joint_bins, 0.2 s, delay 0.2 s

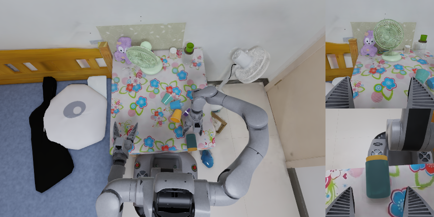R joints 44 -39 -121 -92 6 47 72, 328 -148 98, -39 -3 -92, -6 100 0, 104. L joints 129 -3 -9 -164 -6 16 -5, 339 262 243, 94 1 -35, 1 -100 0, 119. Camera 49 47 1363, 33 0 -94, 4 -100 1

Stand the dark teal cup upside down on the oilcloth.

128 129 128 129 129 128 128 221 128 128 128 128 128 128 128 252
